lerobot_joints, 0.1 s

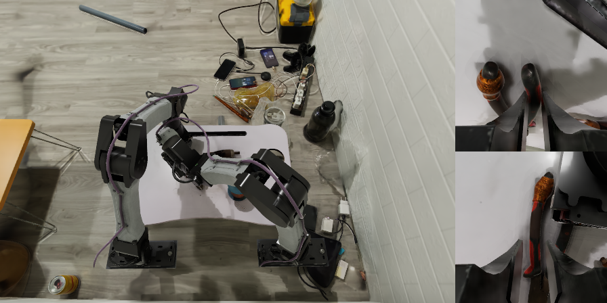R joints 53 108 60 5 8 7, 293 132 45, 54 50 -68, 68 -73 1, 25. L joints -13 123 88 -56 0 -46, 352 123 13, -3 0 -100, 55 -84 -2, 14. Camera -82 -45 864, 45 1 -89, -1 -100 -2
{"right_j1.pos": 53.2, "right_j2.pos": 108.1, "right_j3.pos": 60.3, "right_j4.pos": 5.1, "right_j5.pos": 7.7, "right_j6.pos": 6.5, "right_grip.pos": 29, "left_j1.pos": -12.8, "left_j2.pos": 123.5, "left_j3.pos": 87.8, "left_j4.pos": -56.2, "left_j5.pos": 0.5, "left_j6.pos": -46.2, "left_grip.pos": 16}

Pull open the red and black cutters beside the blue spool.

{"right_j1.pos": 52.9, "right_j2.pos": 109.5, "right_j3.pos": 60.1, "right_j4.pos": 7.4, "right_j5.pos": 7.1, "right_j6.pos": 6.2, "right_grip.pos": 28, "left_j1.pos": -13.0, "left_j2.pos": 122.7, "left_j3.pos": 87.0, "left_j4.pos": -55.0, "left_j5.pos": -0.3, "left_j6.pos": -46.4, "left_grip.pos": 0}
